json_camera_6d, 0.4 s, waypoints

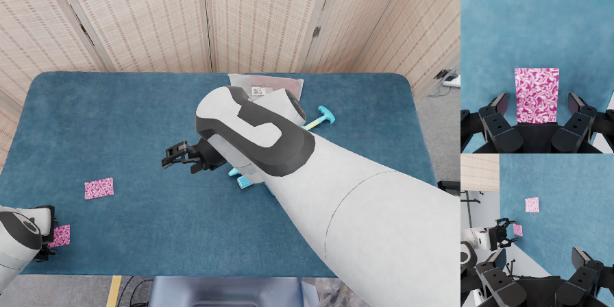R -125 34 691, -75 38 55, 64 20 74, 85. L -520 244 822, 0 39 92, 21 90 -38, 79. Camera 864, -1 -39 -92
{"right": {"position": [-0.125, 0.034, 0.691], "rotation": [-0.171, -0.906, 0.388, 0.643, 0.196, 0.740], "gripper": 0.085}, "left": {"position": [-0.520, 0.244, 0.822], "rotation": [0.978, -0.191, 0.081, 0.208, 0.902, -0.379], "gripper": 0.079}}

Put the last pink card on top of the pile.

{"right": {"position": [-0.124, 0.034, 0.691], "rotation": [-0.178, -0.906, 0.383, 0.637, 0.190, 0.747], "gripper": 0.085}, "left": {"position": [-0.520, 0.244, 0.824], "rotation": [0.978, -0.191, 0.081, 0.208, 0.902, -0.379], "gripper": 0.079}}
